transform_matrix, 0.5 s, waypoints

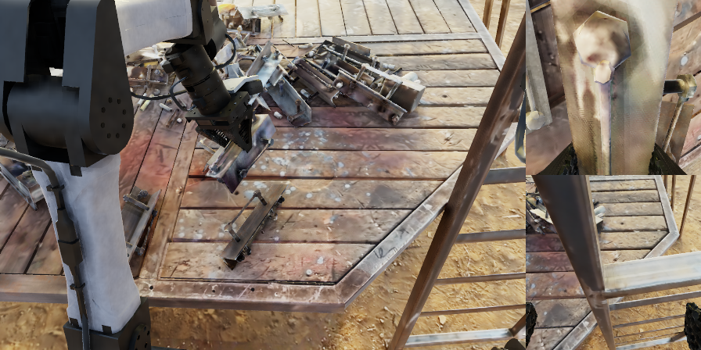R 272 -270 306, 83 2 -56, 1 -100 -2, 94. L 364 136 99, -9 -33 -94, -36 -87 34, 40. Camera -94 5 561, 64 13 -76, 12 -99 -7
right matrix: 0.557 0.006 0.831 0.272 -0.015 -1.000 0.017 -0.270 0.831 -0.022 -0.556 0.306; gripper: 0.094
left matrix: 0.927 -0.364 -0.088 0.364 -0.372 -0.866 -0.335 0.136 0.046 0.343 -0.938 0.099; gripper: 0.040

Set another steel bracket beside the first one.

right matrix: 0.556 0.007 0.831 0.272 -0.014 -1.000 0.018 -0.270 0.831 -0.022 -0.555 0.306
left matrix: 0.887 -0.440 -0.140 0.405 -0.462 -0.843 -0.277 0.102 0.004 0.310 -0.951 0.074; gripper: 0.000
